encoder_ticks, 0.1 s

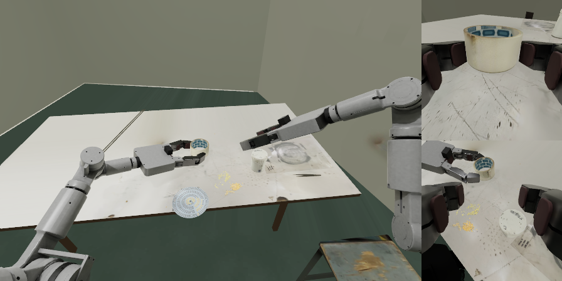R joints -47 74 95 -94 55 104 -25, 680 -159 173, 44 61 -65, 71 -69 -16, 101. L joints -117 -94 97 -74 -62 54 62, 795 71 24, 55 -79 -26, -82 -57 -1, 78. Torso joints 169. Base. Camera 59 2 660, 79 0 -62, 0 -100 -1
1514,2885,3130,973,2676,3228,1758,101,718,978,3147,1203,1348,2665,2759,78,169,0,0,2048

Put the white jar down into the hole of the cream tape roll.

1433,2837,3203,888,2716,3243,1687,101,718,978,3147,1203,1348,2665,2759,63,169,0,0,2047
